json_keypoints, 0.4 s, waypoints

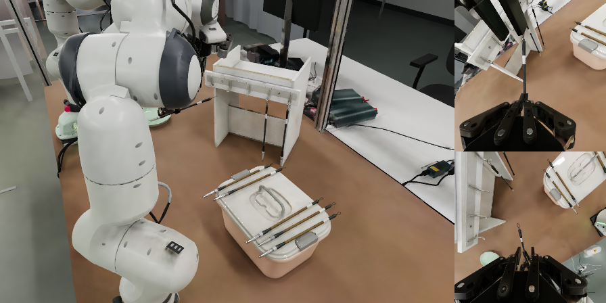R 343 -39 397, -10 7 -99, -59 -81 0, 28. L 282 25 292, 62 12 -78, -36 -84 -41, 6. Camera -12 -938 878, 36 70 -62, 89 -46 -1
{"right": {"points": [354.5, -47.9, 516.6, 357.0, -19.9, 397.4, 328.5, -58.7, 397.4]}, "left": {"points": [208.0, 10.1, 384.8, 277.4, 13.7, 286.1, 286.7, 35.6, 296.9]}}

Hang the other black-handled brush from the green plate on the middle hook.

{"right": {"points": [354.5, -47.9, 516.6, 357.1, -19.8, 397.4, 328.5, -58.6, 397.4]}, "left": {"points": [227.1, -13.1, 409.0, 298.8, -14.2, 312.3, 306.3, 2.8, 319.7]}}
